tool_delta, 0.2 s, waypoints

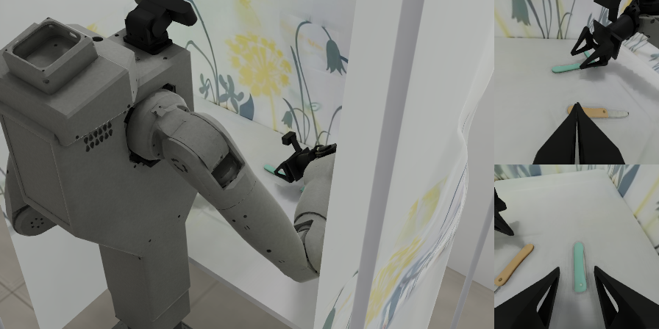R 112 1512 1656, -62 62 48, 64 5 76, 56. L -29 1495 1608, 85 49 21, 38 -29 -88, 1. Camera 1554, 0 67 74, 100 0 0

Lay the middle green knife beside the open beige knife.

R502508503502500497502 L500500500500500500499
